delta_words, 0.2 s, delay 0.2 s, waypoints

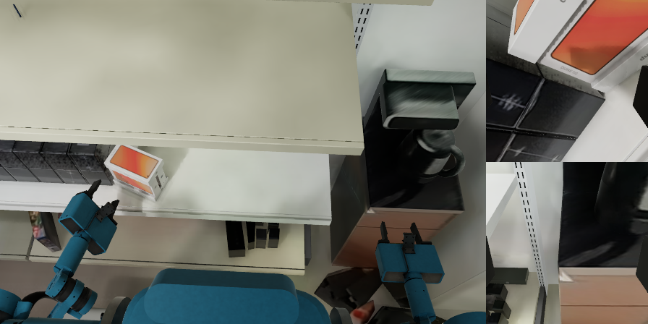R 411 1127 406, 4 36 93, 100 -1 -4, 72. L -383 1128 505, 14 37 92, 46 80 -39, 72. Camera 1257, 0 88 47, 100 0 0

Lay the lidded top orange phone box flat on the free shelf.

R right 0 tipaway 0 L right 10 down 13 near 12 tipaway 16 cw 19 tipleft 19
